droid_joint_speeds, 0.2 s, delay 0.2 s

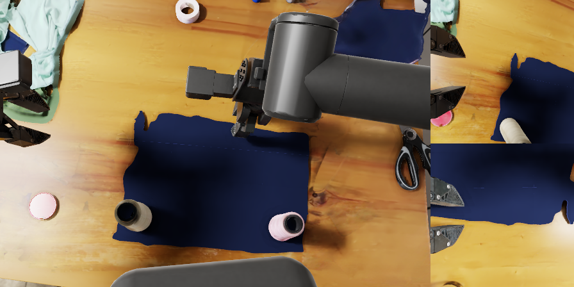R joints -85 -33 91 -111 -56 76 25, 409 -61 48, 2 14 -99, 100 -9 1, 30. L joints 17 105 15 -129 43 39 -54, 361 290 165, 4 -32 -95, -99 -13 0, 46. Camera 149 0 845, 25 -2 -97, 0 -100 2

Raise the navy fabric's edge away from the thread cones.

[-0.05, 0.05, 0.14, 0.08, -0.09, -0.11, -0.11, 0.72, 0.00, 0.00, 0.00, 0.00, 0.00, 0.00, 0.00, 0.58]
